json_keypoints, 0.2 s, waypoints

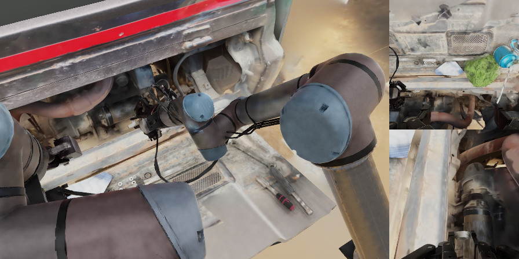R 694 115 116, 67 40 -62, 67 4 74, 24. L 374 375 442, 52 1 -85, -2 100 0, 88. Camera -5 284 880, 57 -32 -76, -48 -88 0
{"right": {"points": [613.1, 66.6, 190.6, 678.8, 114.1, 99.5, 708.3, 115.7, 132.2]}, "left": {"points": [310.7, 373.1, 544.5, 372.4, 428.6, 442.5, 374.6, 321.0, 442.0]}}

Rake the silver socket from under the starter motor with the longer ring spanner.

{"right": {"points": [617.1, 67.1, 190.9, 689.1, 114.9, 107.0, 702.8, 115.7, 121.6]}}
